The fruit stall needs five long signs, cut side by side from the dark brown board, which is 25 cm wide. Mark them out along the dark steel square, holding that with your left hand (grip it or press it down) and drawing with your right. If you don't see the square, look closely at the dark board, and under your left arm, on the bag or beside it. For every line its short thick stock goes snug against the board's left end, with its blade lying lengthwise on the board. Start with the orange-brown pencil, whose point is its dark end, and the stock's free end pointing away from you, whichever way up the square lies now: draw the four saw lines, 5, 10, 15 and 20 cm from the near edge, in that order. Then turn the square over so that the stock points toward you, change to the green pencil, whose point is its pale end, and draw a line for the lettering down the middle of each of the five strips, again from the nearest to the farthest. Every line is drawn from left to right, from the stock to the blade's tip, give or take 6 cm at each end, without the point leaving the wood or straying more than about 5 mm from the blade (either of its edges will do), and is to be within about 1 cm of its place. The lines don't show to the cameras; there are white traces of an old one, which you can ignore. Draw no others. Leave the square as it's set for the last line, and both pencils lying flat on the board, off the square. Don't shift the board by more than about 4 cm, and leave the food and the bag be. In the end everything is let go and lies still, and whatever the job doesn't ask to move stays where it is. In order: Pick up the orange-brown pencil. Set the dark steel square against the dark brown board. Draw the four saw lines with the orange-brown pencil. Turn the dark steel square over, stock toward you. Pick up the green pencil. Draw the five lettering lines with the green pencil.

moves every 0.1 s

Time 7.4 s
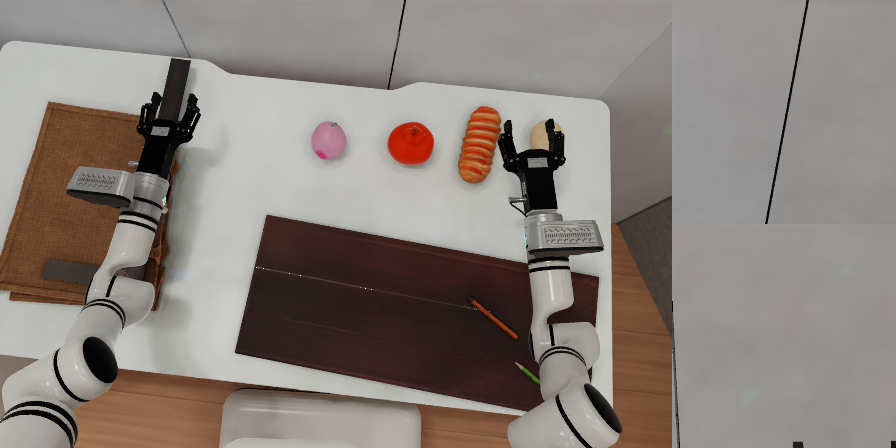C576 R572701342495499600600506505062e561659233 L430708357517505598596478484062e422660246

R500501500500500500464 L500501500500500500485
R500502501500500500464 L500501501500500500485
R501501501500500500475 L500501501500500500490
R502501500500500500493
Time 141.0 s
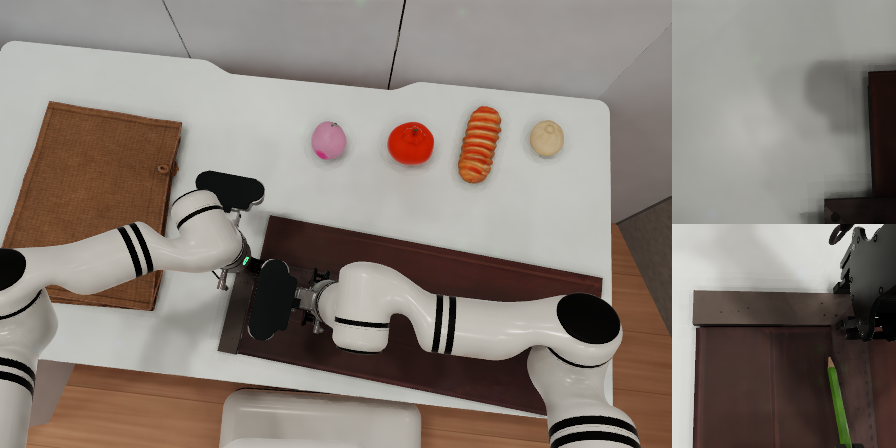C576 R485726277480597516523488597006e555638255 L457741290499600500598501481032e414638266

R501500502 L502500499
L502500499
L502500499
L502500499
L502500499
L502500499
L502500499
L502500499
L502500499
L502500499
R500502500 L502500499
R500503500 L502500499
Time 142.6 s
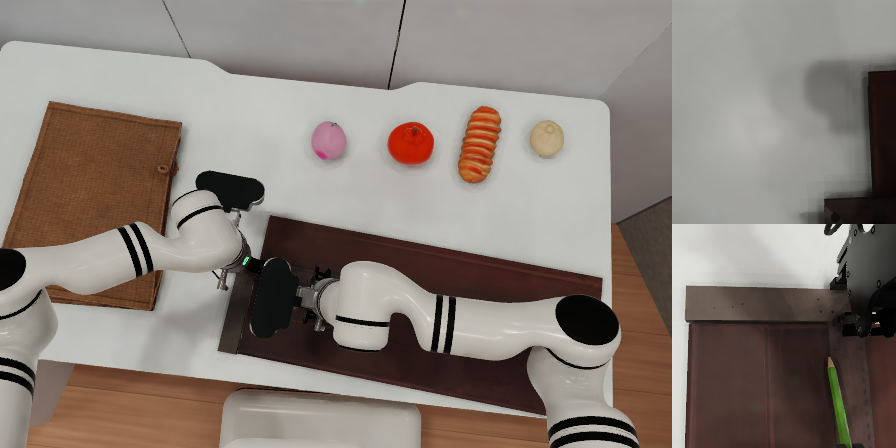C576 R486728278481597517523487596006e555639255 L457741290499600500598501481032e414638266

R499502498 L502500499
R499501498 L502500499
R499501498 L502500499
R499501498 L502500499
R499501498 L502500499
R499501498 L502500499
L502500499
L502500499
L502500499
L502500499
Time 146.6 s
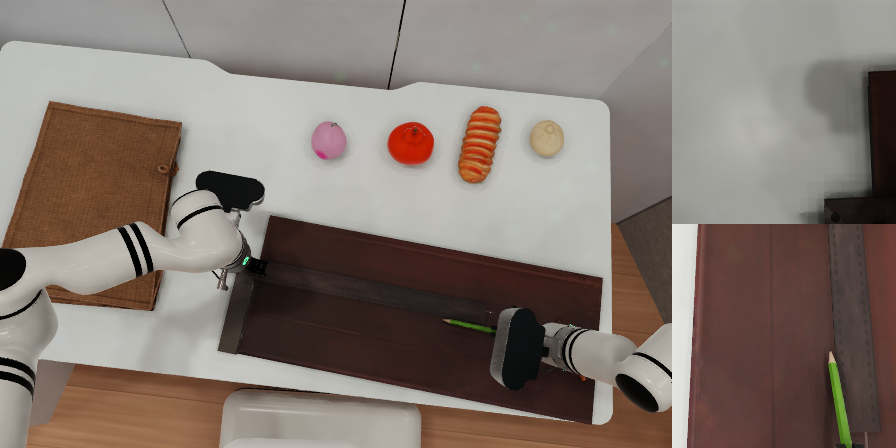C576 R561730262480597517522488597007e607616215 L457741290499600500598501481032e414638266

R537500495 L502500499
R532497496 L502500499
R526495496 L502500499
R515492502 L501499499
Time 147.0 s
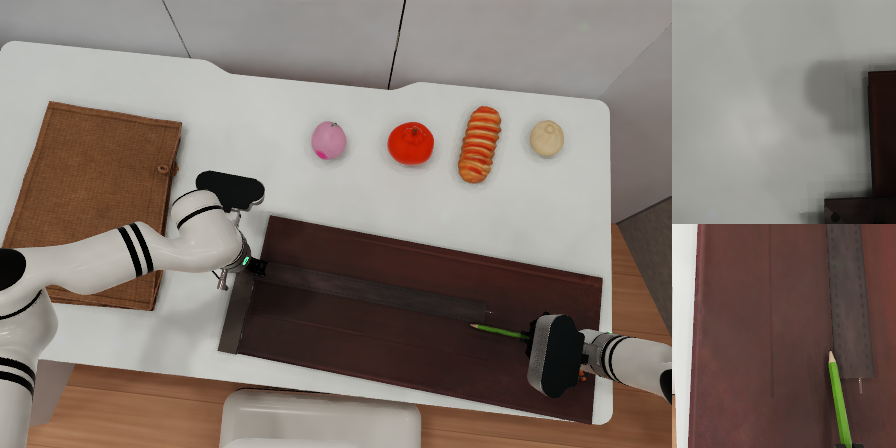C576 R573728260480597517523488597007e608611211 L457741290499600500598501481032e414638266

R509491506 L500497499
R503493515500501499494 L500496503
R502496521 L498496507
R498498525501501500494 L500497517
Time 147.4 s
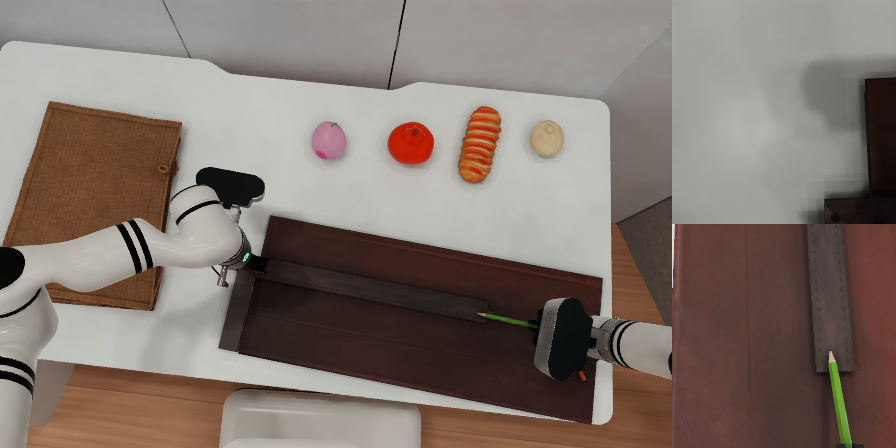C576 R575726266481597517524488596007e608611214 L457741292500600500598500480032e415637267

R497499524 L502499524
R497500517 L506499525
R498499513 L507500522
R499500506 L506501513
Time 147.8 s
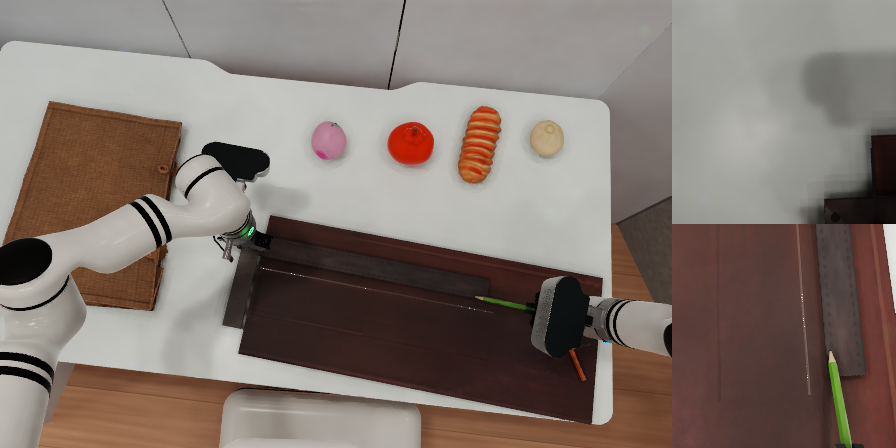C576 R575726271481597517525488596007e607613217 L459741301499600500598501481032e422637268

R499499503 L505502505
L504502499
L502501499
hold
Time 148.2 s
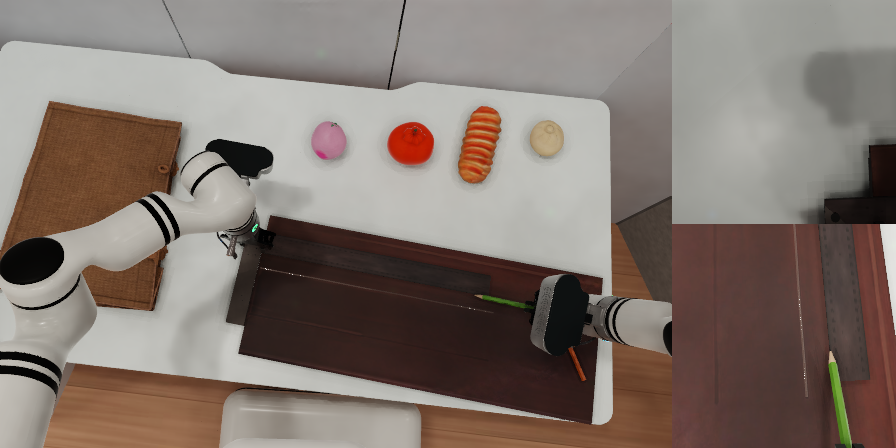C576 R574726272481597517525488596007e607613218 L460741302499600500598501481032e424637269

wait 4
R491500502
R482500504500501499494
R460500507
R444499511
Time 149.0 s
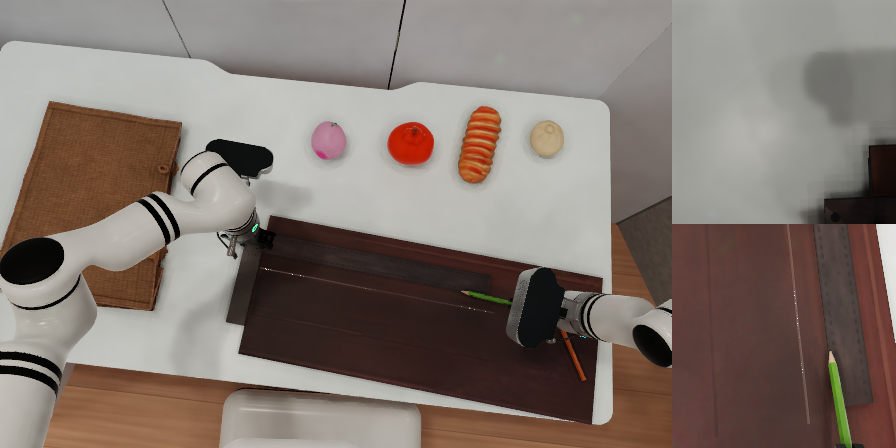C576 R565726274483597517529488595007e604614224 L460741302499600500598501481032e424637269

R429498513501496500494
R425500513500496500494
R421500513500496501494
R421500511500497501494e457533539
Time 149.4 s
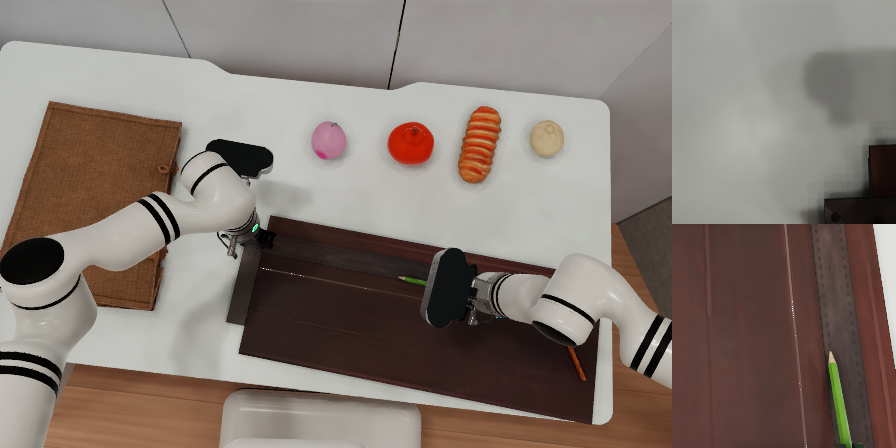C576 R537726280483597517528488595007e593622239 L460741302499600500598501481032e424637269

R421500511e450532537
R420502509
R420502509
R420500510
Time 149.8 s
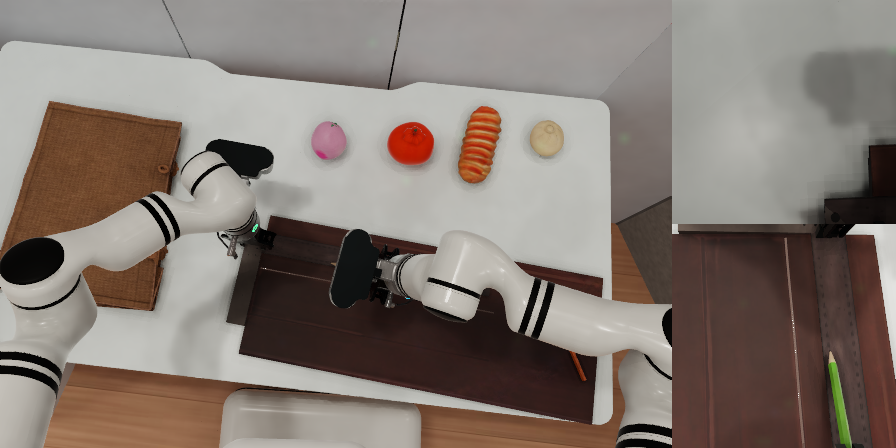C576 R508726286483597517527488595007e573631253 L460741302499600500598501481032e424637269

R432502507
R444503504
R467505500
R482504498e483508499
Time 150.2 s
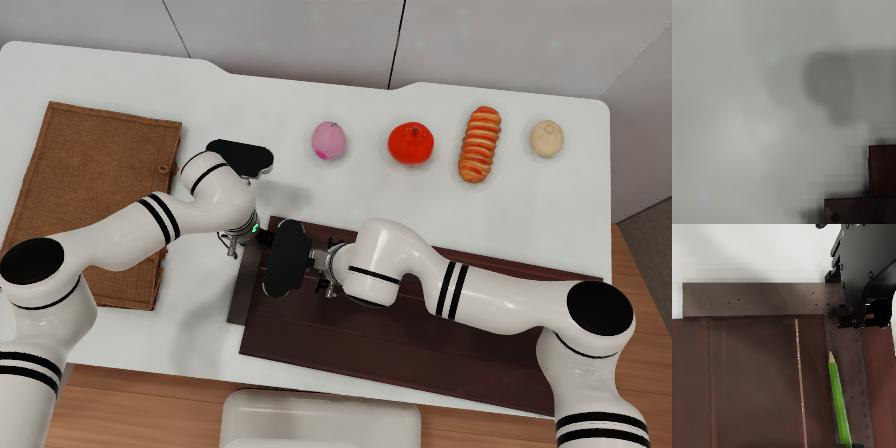C576 R490727289482597517526488596007e555633258 L460741302499600500598501481032e424637269

R494503498e493507498
R499502498
R501502499
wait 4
R499502499
R499503499
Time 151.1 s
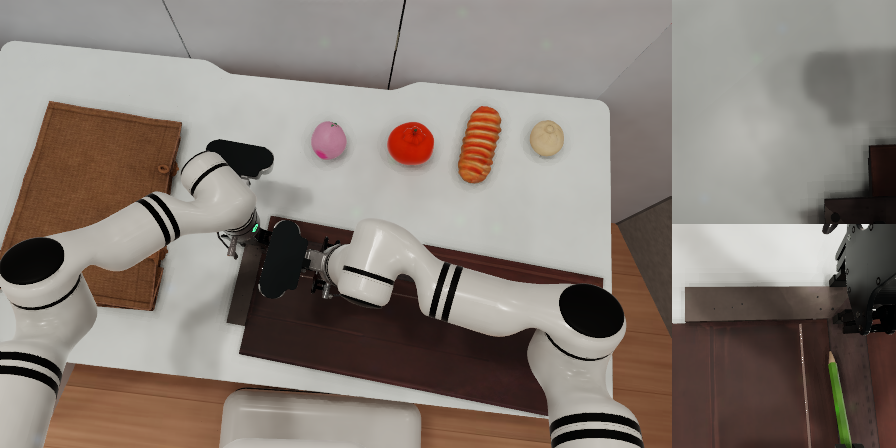C576 R489728289482597517526488596007e554635257 L460741302499600500598501481032e424637269

R500504499
R500505499
R500504499
R500503499
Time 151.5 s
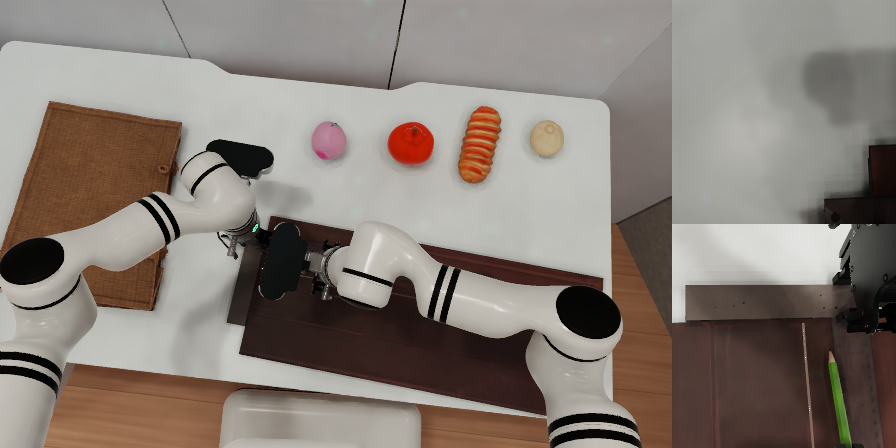C576 R489729289482597517526488596007e554636257 L460741302499600500598501481032e424637269

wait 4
R502501500
R504501500
R511501499
R518500498
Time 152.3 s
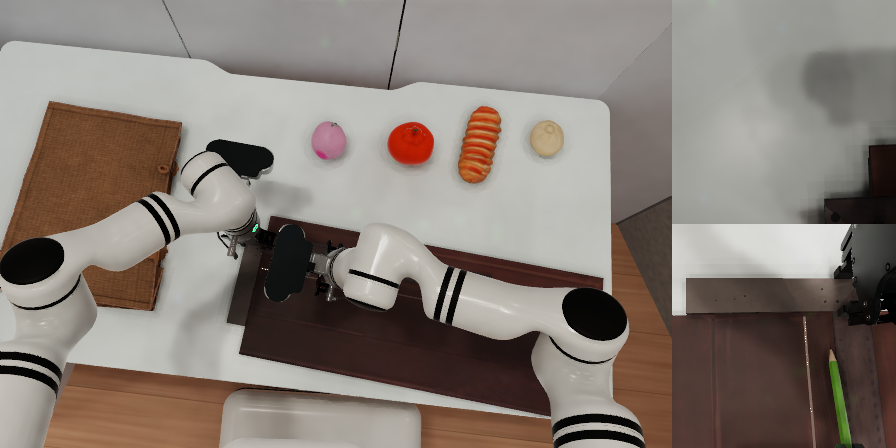C576 R491730288482597517525488596007e557636256 L460741302499600500598501481032e424637269

R527500497
R531500497
R535500496
R536500496
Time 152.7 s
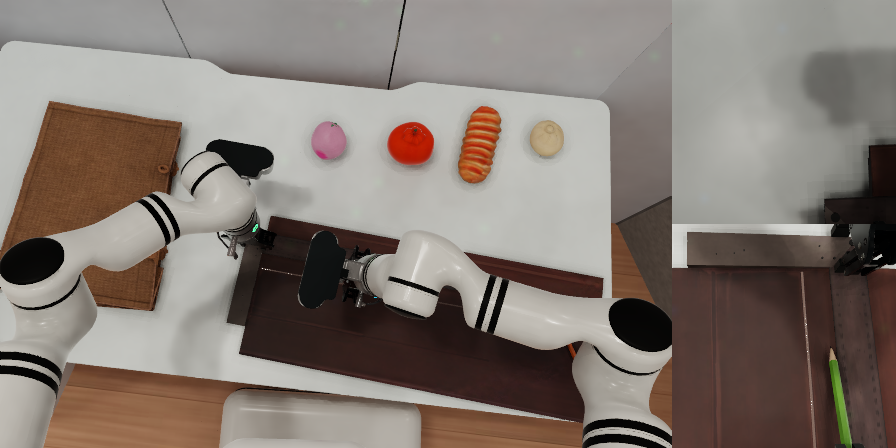C576 R503730286482597516525488596006e567636253 L460741302499600500598501481032e424637269

R536500496
R536500496
R536500496
R537500495
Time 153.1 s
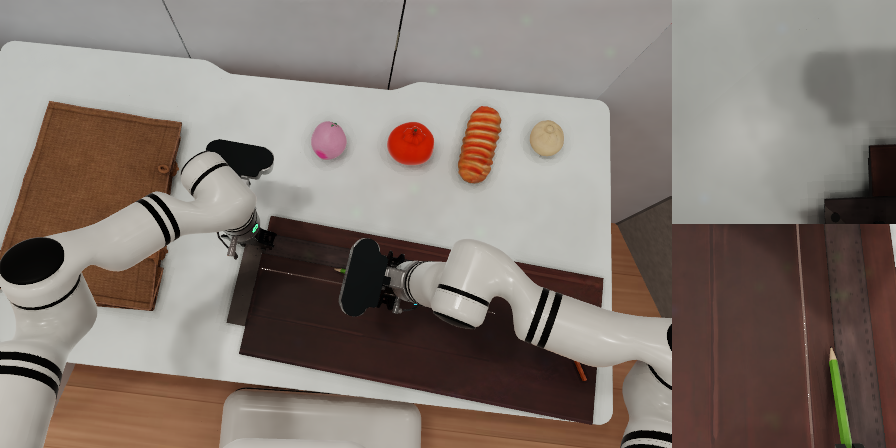C576 R516730284482597517525488596006e579634248 L460741302499600500598501481032e424637269

R536500495e527498481
R536500494e526498480
R536501493
R536500494
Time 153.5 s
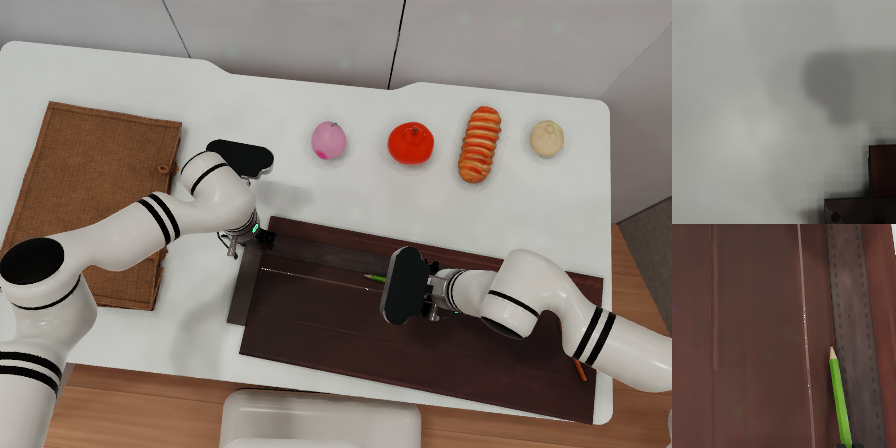C576 R529731281482597517525488596006e588632240 L460741302499600500598501481032e424637269

R536500495
R535499495
R535499494
R535499495
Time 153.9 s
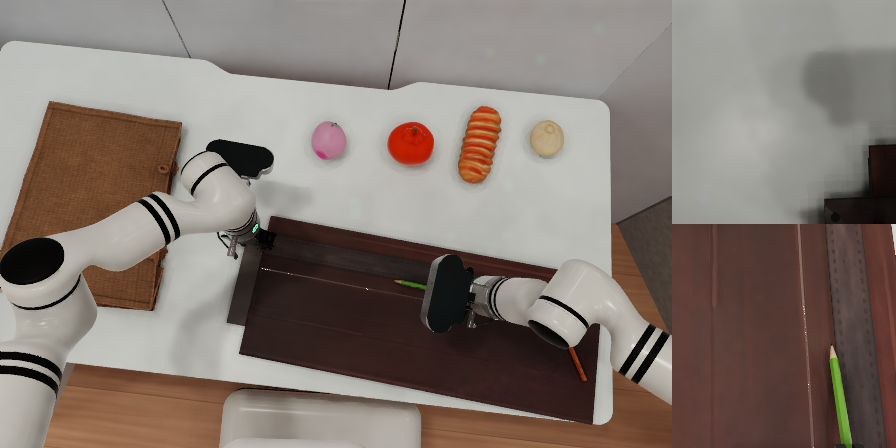C576 R543731278482597517524488596006e596628233 L460741302499600500598501481032e424637269

R536500494
R536500495
R537500495
R536499495
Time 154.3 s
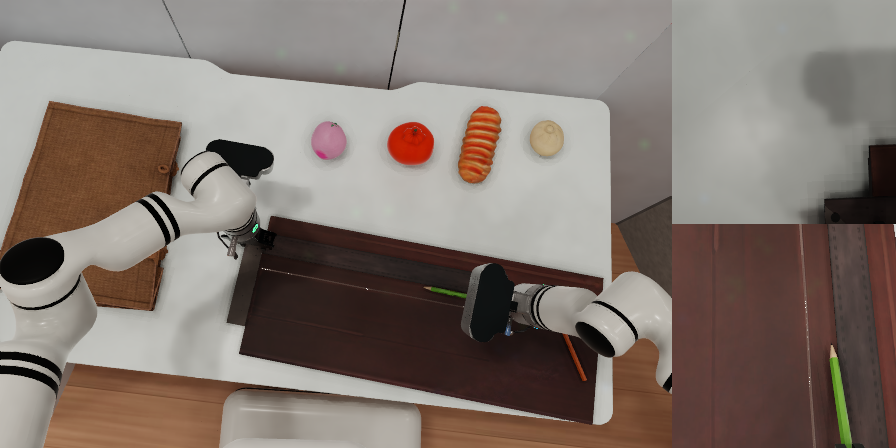C576 R556731276482597517524488596006e602624225 L460741302499600500598501481032e424637269

R536499495e511494480
R536499495e509495480
R536501492
R536501493
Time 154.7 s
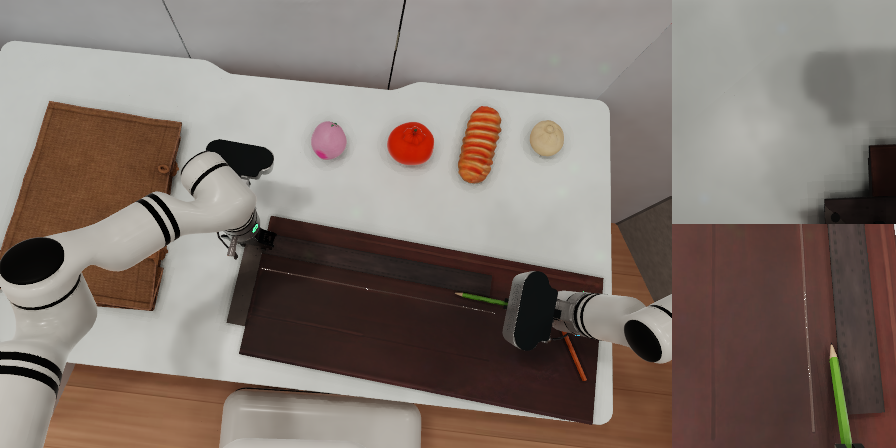C576 R569731273482597517524488596006e605621218 L460741302499600500598501481032e424637269

R531497496
R527495495
R517492499 L499498500
R510491502499500499494 L498497500
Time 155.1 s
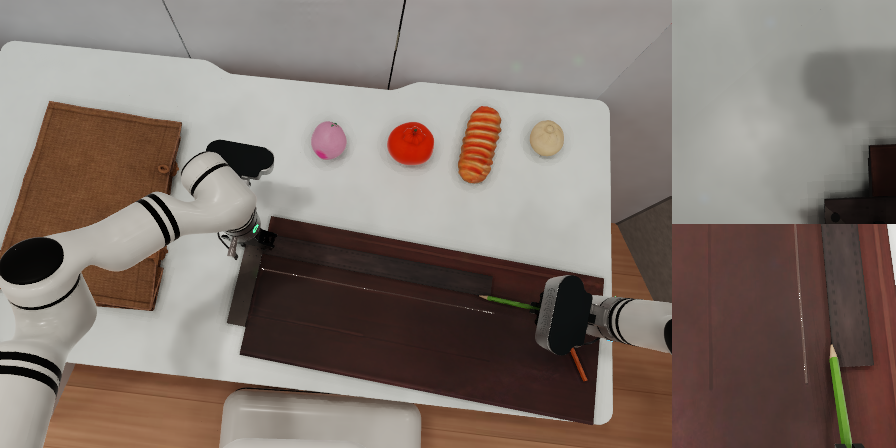C576 R578730272483597516525488596006e606619215 L460741301500600500598500481032e424637269

R503492511499498500494 L497497504
R501494519499496500494 L497498508
R498496523498496501494 L498499510
R496497525498495501494 L501501508
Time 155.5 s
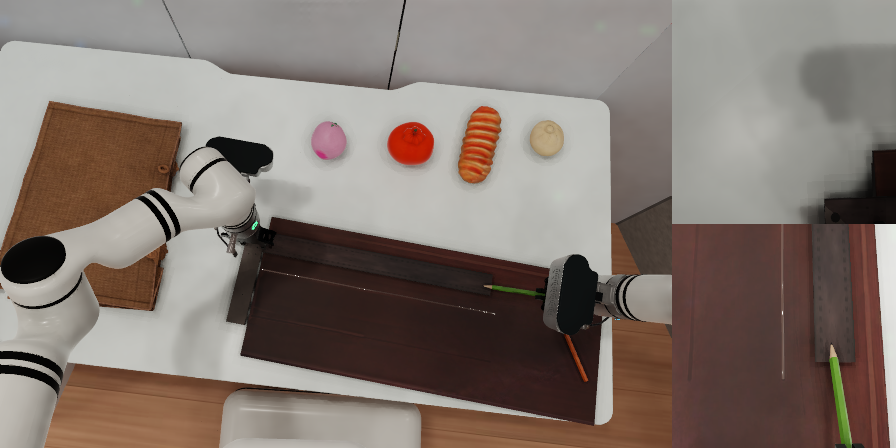C576 R580728278482598513519490598006e604620221 L460741302500600499598500481032e425636269

R496497525498496501494 L501501506
R496498524498496502494 L501501504
R495498518499497502494 L501500504
R495499512499498501494 L501500504
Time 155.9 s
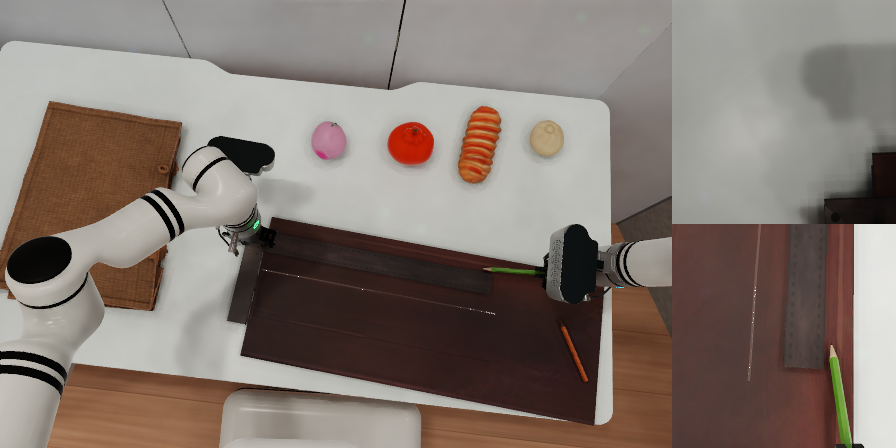C576 R580728286481598510514493599006e600623229 L460741303499600499598500481032e426637269

R496499505 L501500504
R497498503 L501500504
R497498500 L501500504
R498499500 L501500504
R498499500 L501499504
R498499500 L501499504
R498499500 L501500504
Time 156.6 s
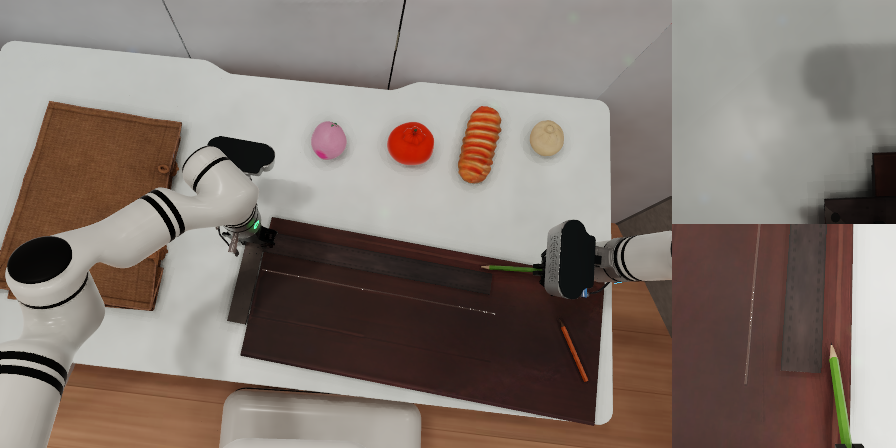C576 R579728287480598509513493599006e599623231 L460741303499600499598501481032e426637269

L501500504
L501500504
L501499504
L501499504
L501500504
L501500504
R491500501 L501500504
R482500503 L501499504
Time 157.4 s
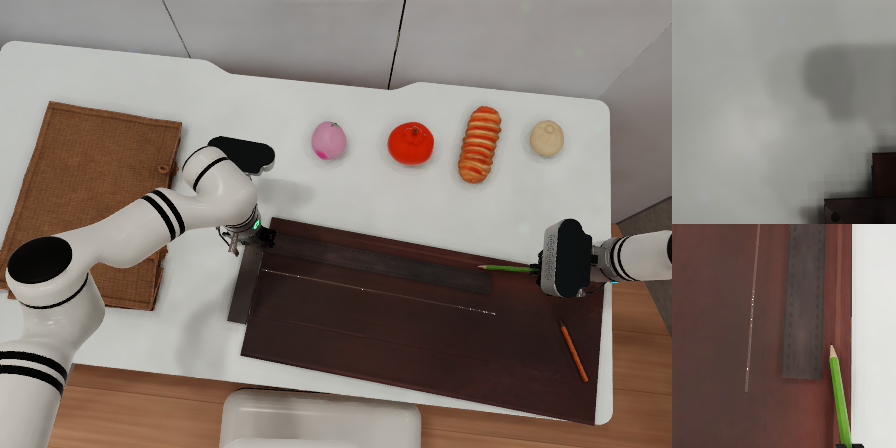C576 R577727287480598509514494599006e599623232 L460741303499600499598501481032e426637269

R462501506 L501499504
R446502508 L501500504
R430501511501497501494 L501500504
R427500513501497500494 L501500504
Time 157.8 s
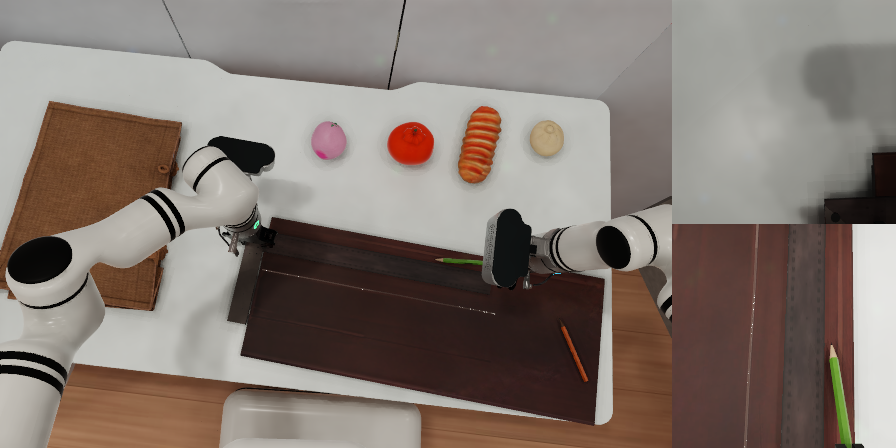C576 R556728291481598509516494599006e593624239 L460741303499600499598501481032e426637269

R423500514501497500494 L501499504
R421500514501496501494e459515531 L501499504
R421500513501496501494e453516529 L501500504
R423502511 L501500504
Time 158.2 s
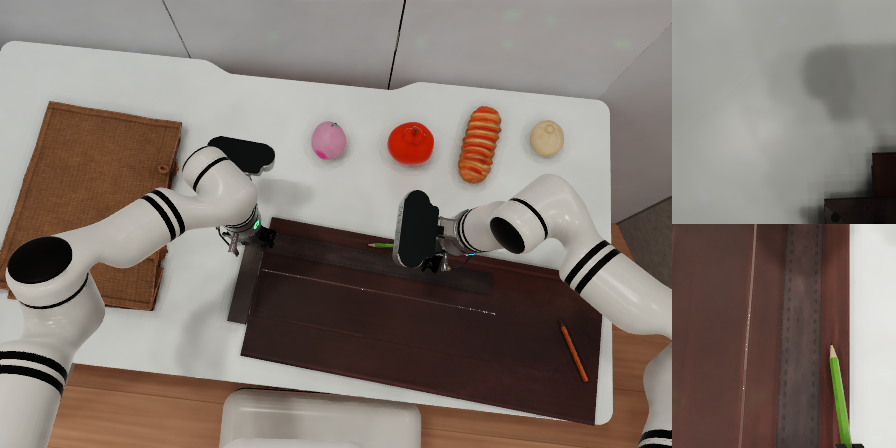C576 R530727297480598510515493599006e580628250 L460741303499600499598501481032e426637269

R423502510 L501499504
R422501510 L501499504
R433503508 L501500504
R444504506 L501500504
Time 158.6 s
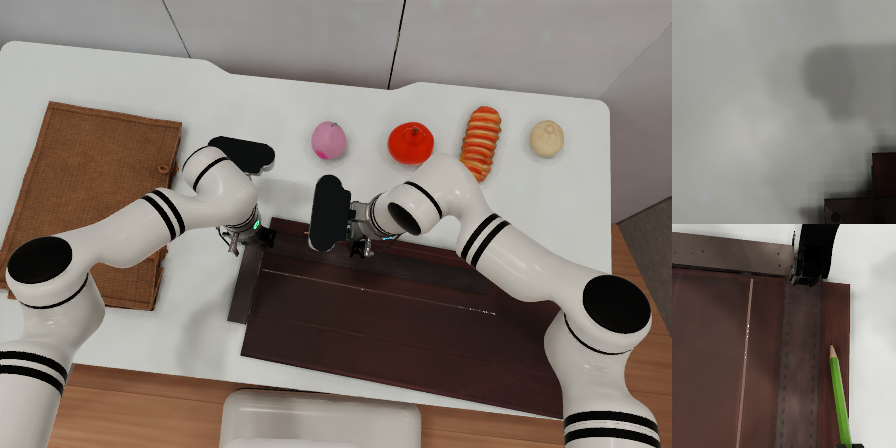C576 R500728303480597510514493599006e556630259 L460741303499600499598501481032e426637269

R467505502 L501499504
R481504499 L501499504
R495503500 L501500504
R497501500 L501500504
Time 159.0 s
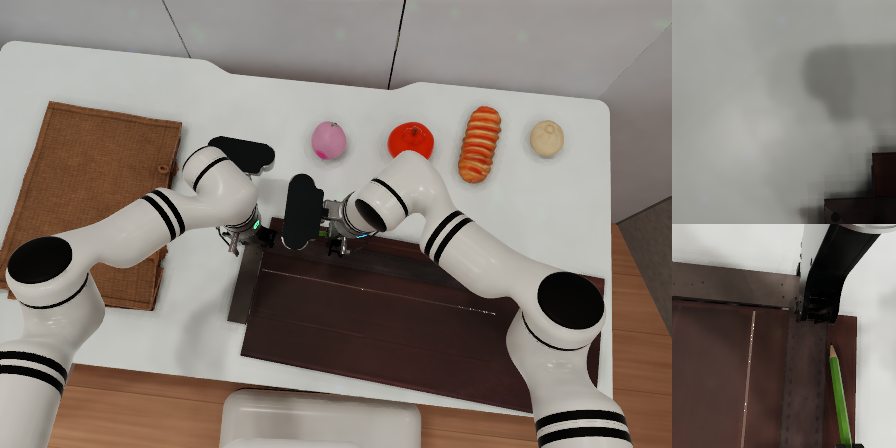C576 R494729303480598509513493599006e548631260 L460741303499600499598501481032e426637269

L501499504
L501499504
L501500504
L501500504
L501500504
L501499504
L501499504
L501500504
L501500504
L501499504
L501499504
R501502500 L501500504
R502503500 L501500504
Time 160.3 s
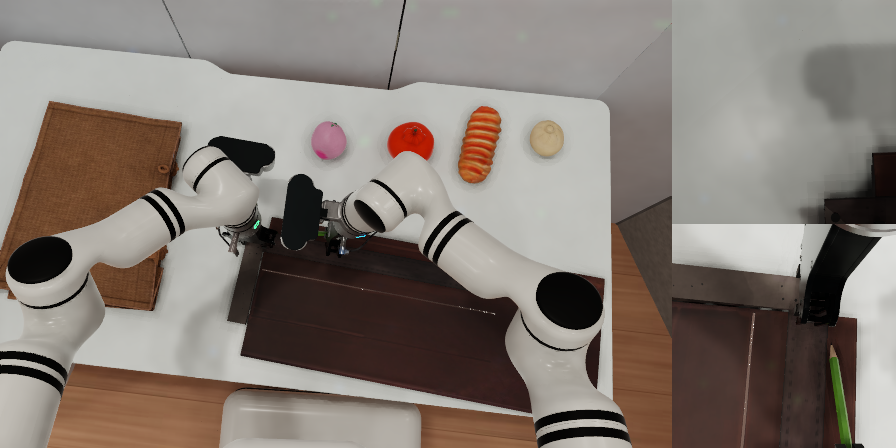C576 R493730303480597510513493599006e548631260 L460741303499600499598501481032e426637269

R502504500 L501500504
R502505500 L501499504
R501505499 L501499504
R500504499 L501500504
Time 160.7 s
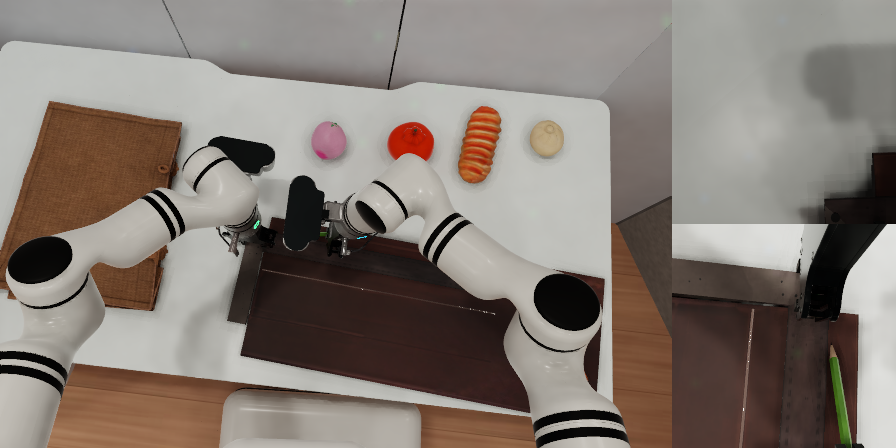C576 R494731303480597510513493599006e547632260 L460741303499600499598501481032e426637269

L501500504
L501499504
L501499504
L501500504
L501500504
L501499504
L501499504
L501500504
L501500504
L500499504
L501499504
L501500504
L500500504
L500500504
R502500500 L500500504
R504500499 L500500504
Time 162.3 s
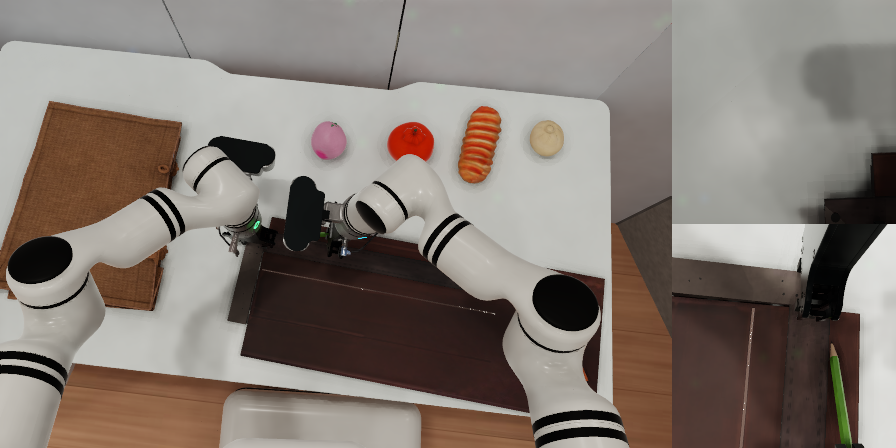C576 R494732303480597509513493599006e548632259 L461741303499600499598500481032e426637269

R512500498 L500500504
R519500498 L500499504
R529501497 L500499504
R534501496 L500500504
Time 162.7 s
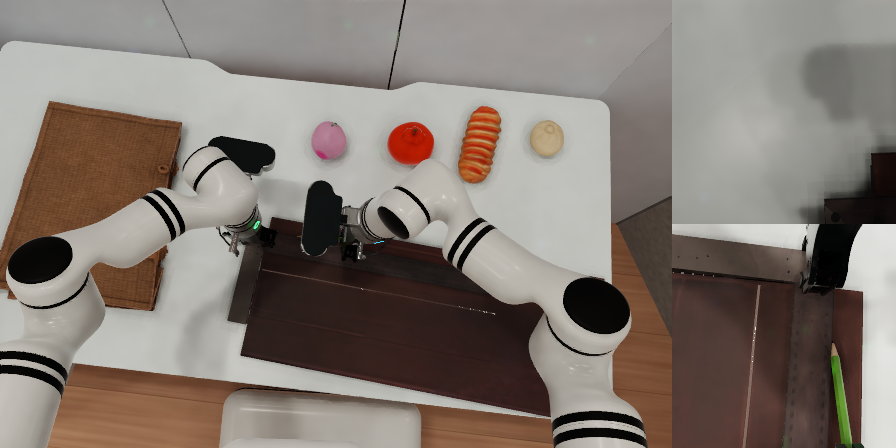C576 R501732301479597509512493599006e556632258 L461741303499600499598500481032e426637269

R538501496 L500500504
R539501496 L500500504
R539501496 L500499504
R539501496 L500499504
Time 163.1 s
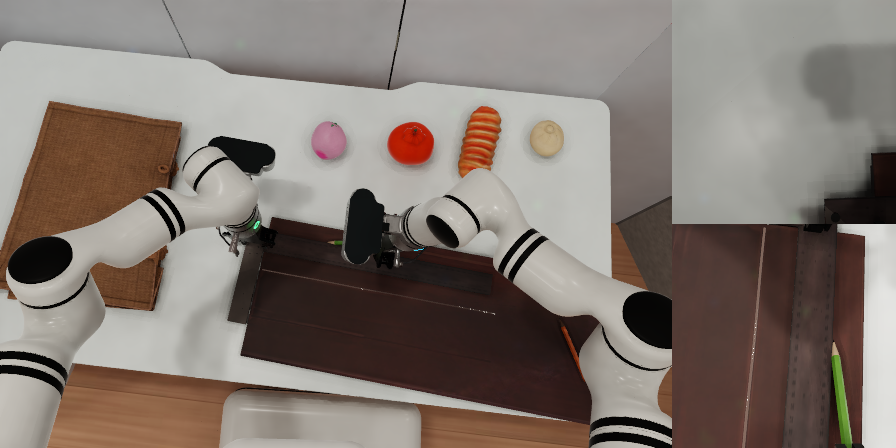C576 R515732299479597509512493599006e568632255 L461741303499600499598500481032e426637269

R538500496 L500500504
R538500495 L500500504
R538501495 L500499504
R537501495 L500499504
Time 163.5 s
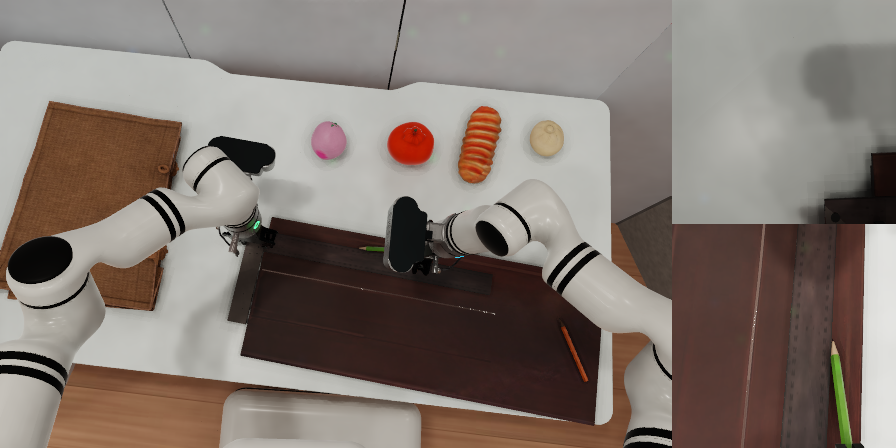C576 R527732296480597509512493599006e577631250 L461741303499600499598500481032e426637269

R537500495 L500500504
R537500495 L500500504
R537500495e520502483 L500499504
R537500494e518502483 L500499504
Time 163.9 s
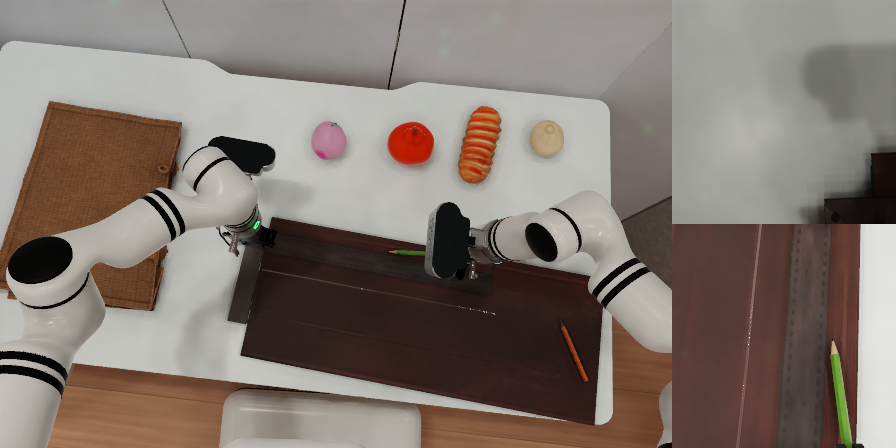C576 R542732294479597510512493599006e586631243 L461741303499600499598500481032e426637269

R538502491 L500500504
R538502492 L500500504
R537501494 L500499504
R538501494 L500499504
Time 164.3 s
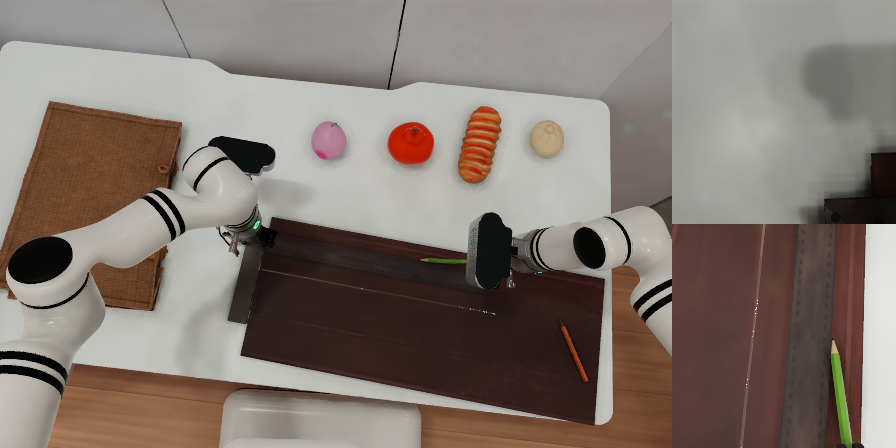C576 R556733291479597509511493599006e592630237 L461741303499600499598500481032e426637269

R538500494 L500500504
R538500493 L500500504
R537501493 L500499504
R537501493 L500499504
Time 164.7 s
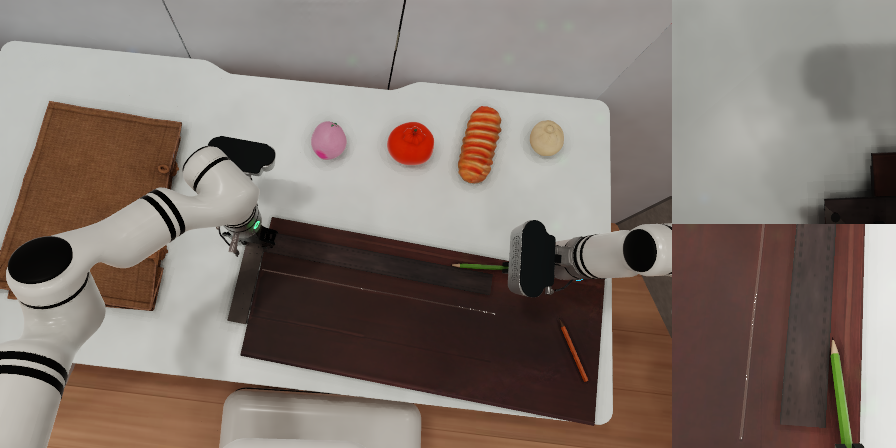C576 R570733288479597510511493599006e596629232 L461741303499600499598500481032e426637269

R536500493 L500500504
R534500493 L500500504
R525496495 L500499504
R517492497 L500499504
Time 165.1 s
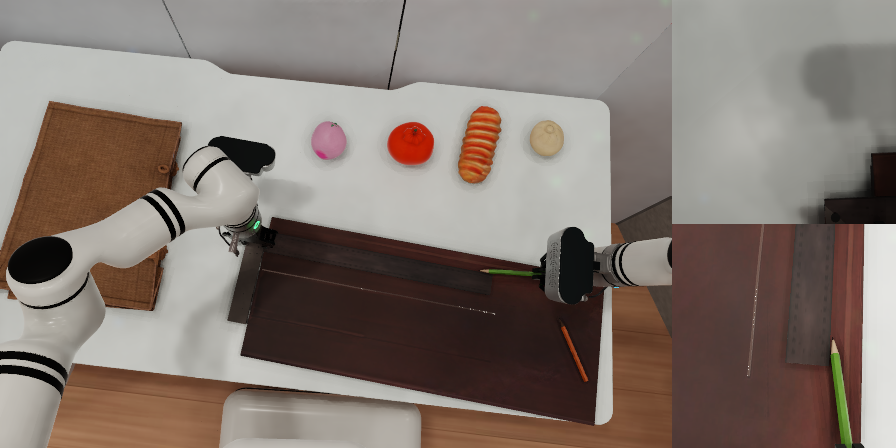C576 R581732286480597509512493599006e598628230 L461741303499600499598500481032e426637269

R508491500 L500500504
R505493500 L500500504
R501495500 L500499504
R500497501 L500499504
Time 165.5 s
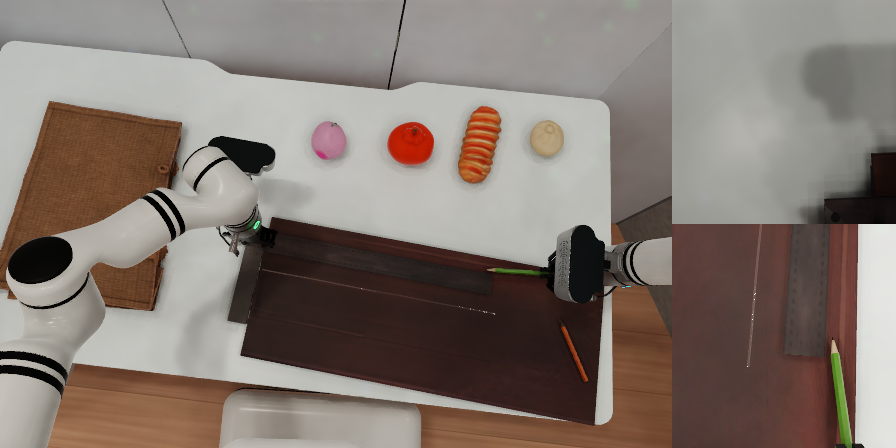C576 R583730286480597509513493599006e599627229 L461741303499600499598500481032e426637269

L500500504
L500500504
L500499504
L500499504
L500500504
L500500504
L500499504
L500499504
L500500504
L500500504
L500499504
R500496499500501500494 L500499504
R500492498 L500499504
R501491490501508502494 L500500504
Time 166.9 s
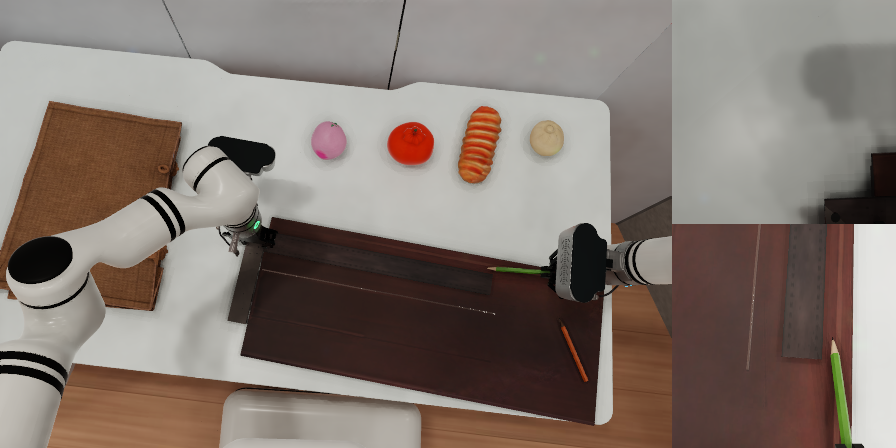C576 R583728286480597510514493599006e599626229 L461741303499600499598500481032e426637269

R502492482503515505494 L500500504
R506500468504523508494 L500499504
R508507459505529510494 L500499504
R509512452505532511494 L500500504501500500514
